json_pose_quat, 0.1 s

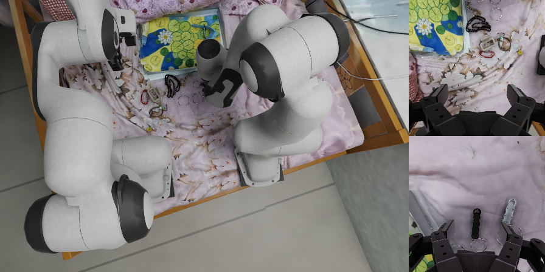R 297 -71 56, 2 -3 -100, -92 39 -3, 64. L 335 220 339, -1 2 -100, -100 3 1, 85. Camera -102 9 1214, 15 -2 -99, -14 -99 0
{"right": {"position": [0.297, -0.071, 0.056], "rotation": [0.002, 0.551, -0.834, 0.017], "gripper": 0.064}, "left": {"position": [0.335, 0.220, 0.339], "rotation": [0.004, -0.697, 0.717, 0.010], "gripper": 0.085}}

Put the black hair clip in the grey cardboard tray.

{"right": {"position": [0.303, -0.063, 0.048], "rotation": [-0.002, 0.550, -0.835, 0.003]}}
